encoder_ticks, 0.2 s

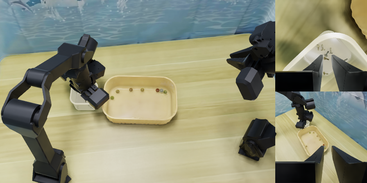R joints -8 48 91 -80 1 0, 120 -186 374, 55 57 -61, 72 -69 1, 13. L joints 25 99 61 -52 0 29, 268 194 32, 1 1 -100, -79 -61 -1, 14. Camera -226 89 935, 47 -7 -88, -16 -99 -1
1953,2597,3084,1134,2062,2052,13,2338,3173,2748,1452,2043,2375,14

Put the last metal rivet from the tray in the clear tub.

1946,2611,3084,1134,2056,2051,14,2339,3173,2748,1451,2045,2375,17
